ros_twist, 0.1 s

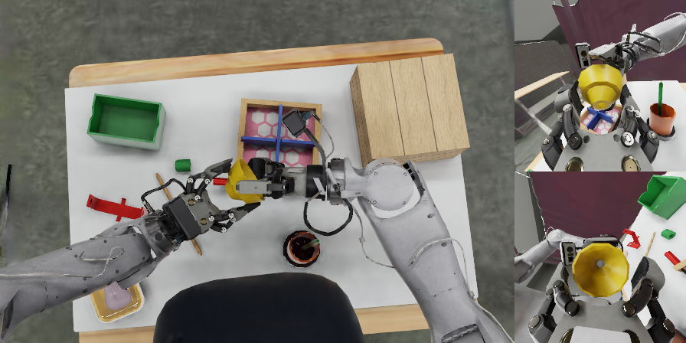R 365 6 229, 12 99 -8, 34 -12 -93, 117. L 357 1 226, 41 -88 26, -85 -47 -25, 70. Camera 186 -9 1345, 17 -1 -99, -8 -100 0

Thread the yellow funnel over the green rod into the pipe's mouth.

right_twist: {linear: {x: -0.002, y: -0.002, z: -0.003}, angular: {x: 0.00, y: 0.00, z: 0.00}}
right_gripper: {position: 0.083}
left_twist: {linear: {x: 0.000, y: 0.000, z: 0.000}, angular: {x: 0.00, y: 0.00, z: 0.00}}
left_gripper: {position: 0.056}
